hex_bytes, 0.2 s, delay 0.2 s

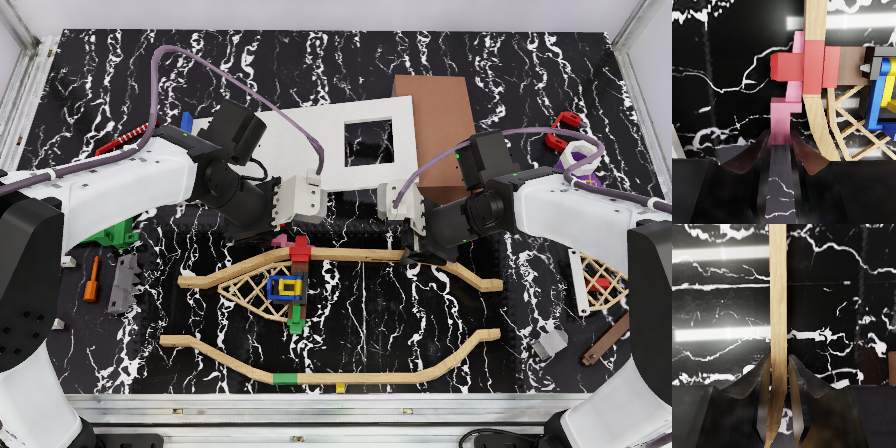R 118 703 302, -71 71 2, 2 -1 100, 13. L -97 703 329, 50 87 -2, -2 -1 -100, 13. Camera 724, 1 89 45, 100 -1 0

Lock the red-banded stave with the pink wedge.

8337F980F80E8307F8FFF84F7FB80B7FD83981BFFF
